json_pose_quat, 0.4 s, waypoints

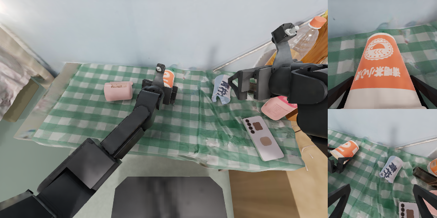R 486 -200 226, 72 19 -67, 26 -97 0, 99. L 600 30 40, 78 -23 -58, -29 -96 0, 87. Base. Camera 220 23 521, 50 0 -87, 0 -100 0
{"right": {"position": [0.486, -0.200, 0.226], "rotation": [0.052, -0.906, -0.119, -0.403], "gripper": 0.099}, "left": {"position": [0.600, 0.030, 0.040], "rotation": [0.066, 0.880, -0.130, 0.453], "gripper": 0.087}, "base": [0.000, 0.000, 0.000]}

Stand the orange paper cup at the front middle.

{"left": {"position": [0.597, 0.030, 0.065], "rotation": [0.063, 0.893, -0.128, 0.427], "gripper": 0.081}, "base": [0.000, 0.000, -0.001]}
